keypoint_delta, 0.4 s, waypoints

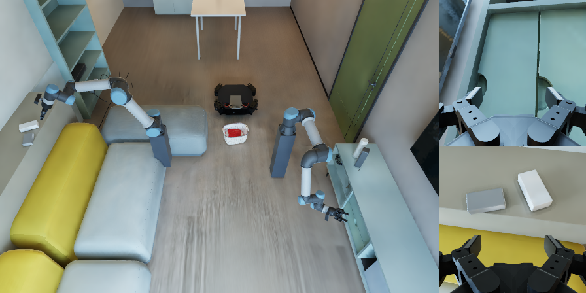R -1366 1441 1634, -58 81 -8, -14 0 99, 85. L 1046 2124 1121, 81 -18 -56, 15 98 -10, 85. Camera 2311, 0 74 67, 100 0 0

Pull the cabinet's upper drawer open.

R458525529511499488490499485 L543497478500499500500499501
